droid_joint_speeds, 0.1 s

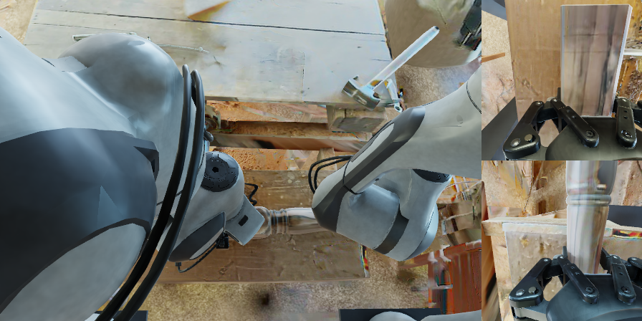R joints -14 27 24 -168 35 197 -121, 278 -270 36, 0 2 -100, -100 -6 0, 52. L joints -43 25 0 -158 1 182 42, 261 49 37, -1 2 -100, 100 6 0, 68. Camera 77 12 840, 40 -1 -92, 0 -100 1

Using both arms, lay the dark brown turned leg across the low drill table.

[-0.01, 0.01, 0.01, 0.01, 0.02, 0.00, -0.02, 0.87, 0.00, 0.00, 0.00, 0.00, 0.00, 0.00, -0.01, 0.69]
